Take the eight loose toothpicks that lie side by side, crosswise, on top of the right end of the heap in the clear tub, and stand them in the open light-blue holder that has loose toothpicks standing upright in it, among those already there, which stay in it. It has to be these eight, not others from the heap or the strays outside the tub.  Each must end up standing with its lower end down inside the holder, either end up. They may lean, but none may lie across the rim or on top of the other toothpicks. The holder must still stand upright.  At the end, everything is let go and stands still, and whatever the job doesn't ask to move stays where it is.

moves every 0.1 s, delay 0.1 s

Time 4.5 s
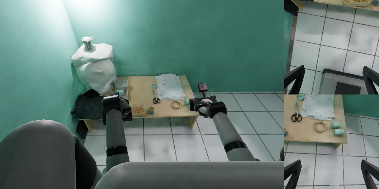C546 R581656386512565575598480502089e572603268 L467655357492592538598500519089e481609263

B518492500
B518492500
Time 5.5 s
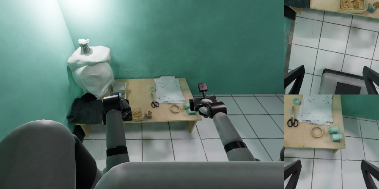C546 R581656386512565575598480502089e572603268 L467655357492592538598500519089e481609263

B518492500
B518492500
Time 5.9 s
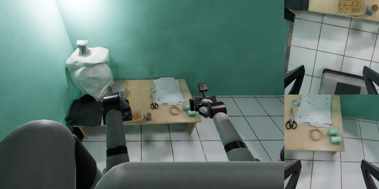C546 R581656386512565575598480502089e572603268 L467655357492592538598500519089e481609263

B518493500
B518492500
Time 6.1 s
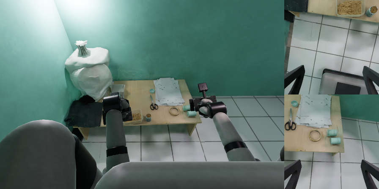C546 R581656386512565575598480502089e572603268 L467655357492592538598500519089e481609263

B518492500
B518492500
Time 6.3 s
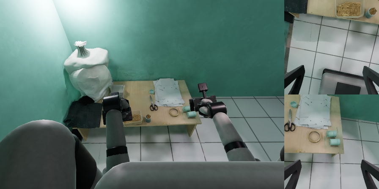C546 R581656386512565575598480502089e572603268 L467655357492592538598500519089e481609263

B518492500
B518493500
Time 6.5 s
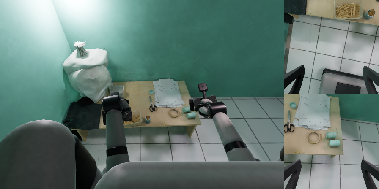C546 R581656386512565575598480502089e572603268 L467655357492592538598500519089e481609263

B518493500
B518493500
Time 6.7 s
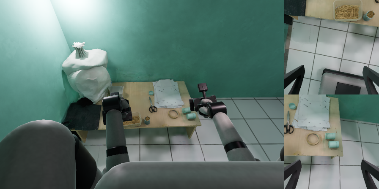C546 R581656386512565575598480502089e572603268 L467655357492592538598500519089e481609263

B518492500
B518492500
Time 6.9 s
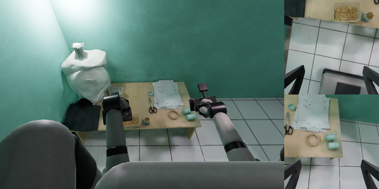C546 R581656386512565575598480502089e572603268 L467655357492592538598500519089e481609263

B518492500
B518492500
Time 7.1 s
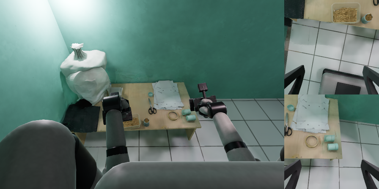C546 R581656386512565575598480502089e572603268 L467655357492592538598500519089e481609263

B518492500
B518492500
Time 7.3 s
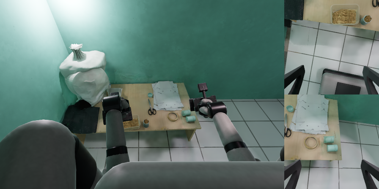C546 R581656386512565575598480502089e572603268 L467655357492592538598500519089e481609263

B518493500
B518493500
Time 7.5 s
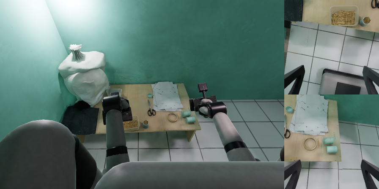C546 R581656386512565575598480502089e572603268 L467655357492592538598500519089e481609263

B518493500
B518492500
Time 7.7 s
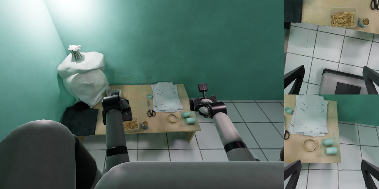C546 R581656386512565575598480502089e572603268 L467655357492592538598500519089e481609263

B518492500
B518492500
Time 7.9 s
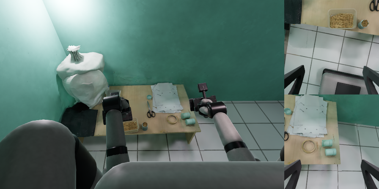C546 R581656386512565575598480502089e572603268 L467655357492592538598500519089e481609263

B518492500
B518493500
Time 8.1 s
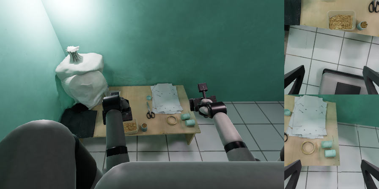C546 R581656386512565575598480502089e572603268 L467655357492592538598500519089e481609263

B518493500
B518493500
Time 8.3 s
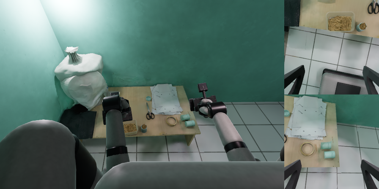C546 R581656386512565575598480502089e572603268 L467655357492592538598500519089e481609263

B518492500
B518492500
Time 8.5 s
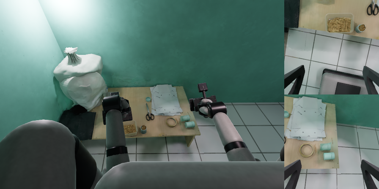C546 R581656386512565575598480502089e572603268 L467655357492592538598500519089e481609263

B518492500
B518492500
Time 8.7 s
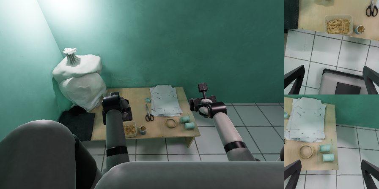C546 R581656386512565575598480502089e572603268 L467655357492592538598500519089e481609263

B518493500
B518493500
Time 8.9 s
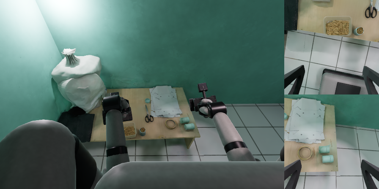C546 R581656386512565575598480502089e572603268 L467655357492592538598500519089e481609263

B518493500
B518492500
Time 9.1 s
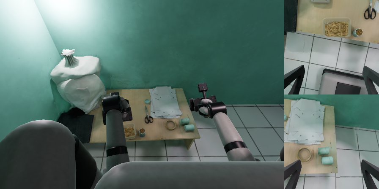C546 R581656386512565575598480502089e572603268 L467655357492592538598500519089e481609263

B518492500
B518492500
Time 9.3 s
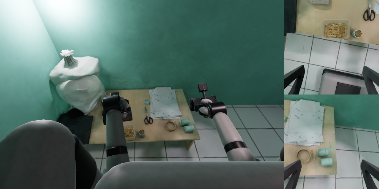C546 R581656386512565575598480502089e572603268 L467655357492592538598500519089e481609263

B518492500
B518492500
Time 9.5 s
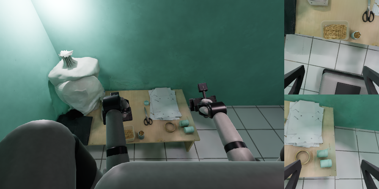C546 R581656386512565575598480502089e572603268 L467655357492592538598500519089e481609263

B518492500
B518493500
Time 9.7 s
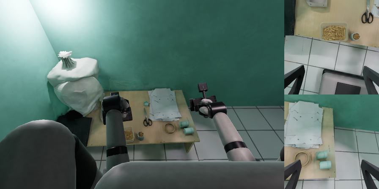C546 R581656386512565575598480502089e572603268 L467655357492592538598500519089e481609263

B518493500
B518493500
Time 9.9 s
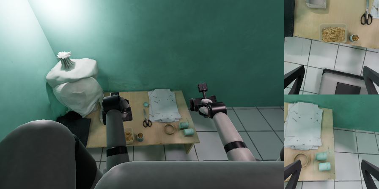C546 R581656386512565575598480502089e572603268 L467655357492592538598500519089e481609263

B518492500
B518492500
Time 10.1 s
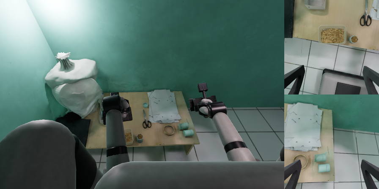C546 R581656386512565575598480502089e572603268 L467655357492592538598500519089e481609263

B518492500
B518492500
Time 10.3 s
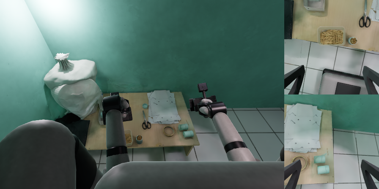C546 R581656386512565575598480502089e572603268 L467655357492592538598500519089e481609263

B518493500
B518493500
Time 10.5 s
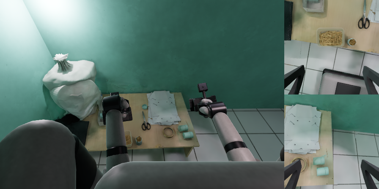C546 R581656386512565575598480502089e572603268 L467655357492592538598500519089e481609263

B518493500
B518492500
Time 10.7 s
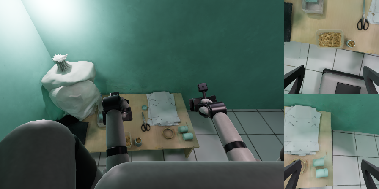C546 R581656386512565575598480502089e572603268 L467655357492592538598500519089e481609263

B518492500
B518492500
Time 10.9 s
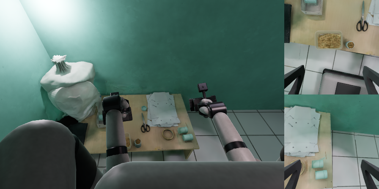C546 R581656386512565575598480502089e572603268 L467655357492592538598500519089e481609263

B518492500
B518493500
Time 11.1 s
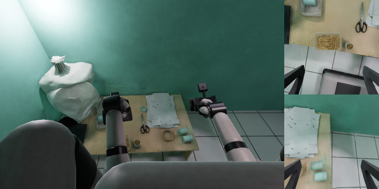C546 R581656386512565575598480502089e572603268 L467655357492592538598500519089e481609263

B518493500
B518493500
